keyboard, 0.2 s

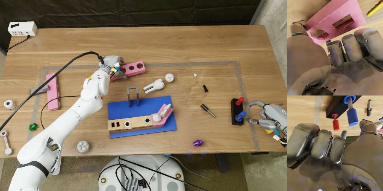R 449 930 345, -54 81 24, -28 9 -95, 37, tips -66 -141 228, -62 -188 229, -31 -146 129, -10 -149 126, 9 -156 117. L -100 999 596, 26 96 6, -28 1 96, 52, tips -56 134 220, -57 200 221, -20 149 122, 1 151 118, 20 157 110. Camera 1036, 0 91 42, 100 0 0

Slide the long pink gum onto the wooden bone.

R> z2 L> r2 w1 x45
